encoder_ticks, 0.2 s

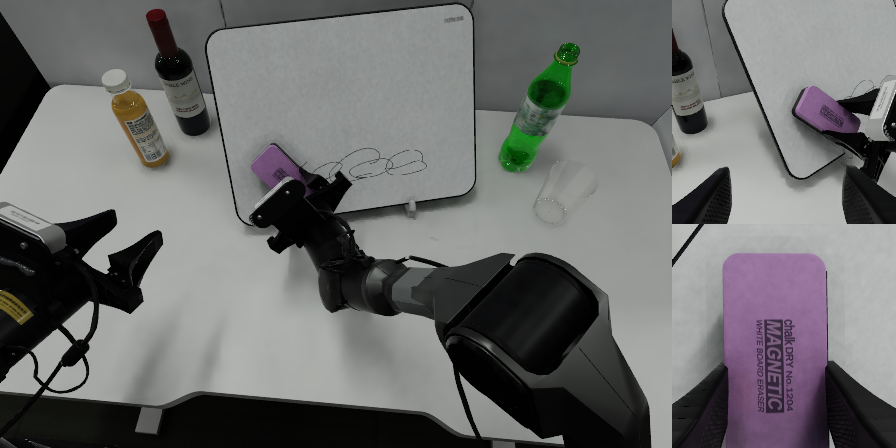R joints 51 127 -66 32 -39 -51, 413 71 102, 82 48 -32, 57 -67 47, 47. L joints -21 39 -13 -14 -4 13, 244 219 230, 89 -32 -33, -34 -94 1, 57. Camera 7 -38 685, 51 6 -86, 11 -99 0
2631,3493,1296,2412,1600,1473,47,1812,2493,1904,1894,1998,2200,57

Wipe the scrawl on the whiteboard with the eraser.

2642,3474,1313,2423,1603,1472,1,1812,2493,1904,1894,1998,2200,57
